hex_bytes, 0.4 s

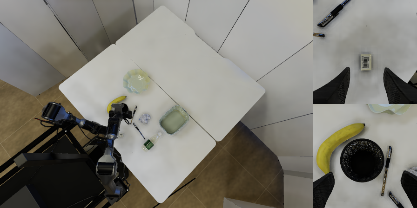R -232 1226 291, 3 87 50, 100 -1 -4, 99. L -275 1306 149, 44 90 -6, -15 0 -99, 49. Camera 1364, 1 96 28, 100 -1 0

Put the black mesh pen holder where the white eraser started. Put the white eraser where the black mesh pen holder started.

7FE7FD80E7FB7FF80900780480180280080080083B
